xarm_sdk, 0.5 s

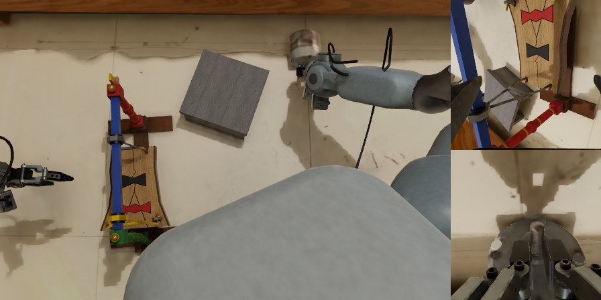R 467 -431 42, 44 -21 -87, 42 91 -1, 11. L 361 306 290, -29 -62 -73, 28 67 -69, 100. Camera 93 13 1203, 20 -9 -98, -41 -91 0
right.set_servo_cartesian([466.9, -431.0, 41.5, -179.6, 29.3, 155.6])
right.set_gripper_position(91)
left.set_servo_cartesian([361.5, 306.4, 290.3, -136.5, -1.1, 156.0])
left.set_gripper_position(841)

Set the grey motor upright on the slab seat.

right.set_servo_cartesian([443.8, -419.3, 46.6, -179.8, 27.0, 155.5])
right.set_gripper_position(0)
left.set_servo_cartesian([361.3, 306.5, 290.2, -136.5, -1.1, 155.9])
left.set_gripper_position(848)
